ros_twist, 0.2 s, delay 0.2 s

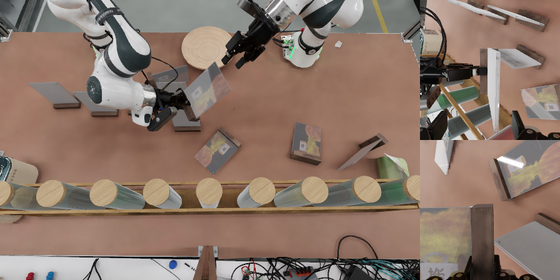R 440 -80 272, -29 58 -76, 30 -70 -65, 24. L 380 84 435, 31 -62 -72, -32 65 -69, 76. Camera 874 19 1046, -35 0 -94, -1 100 0

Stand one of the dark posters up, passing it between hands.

right_twist: {linear: {x: 0.002, y: 0.002, z: 0.003}, angular: {x: 0.03, y: -0.02, z: 0.02}}
right_gripper: {position: 0.000}
left_twist: {linear: {x: 0.002, y: 0.001, z: 0.001}, angular: {x: 0.00, y: 0.00, z: 0.00}}
left_gripper: {position: 0.075}
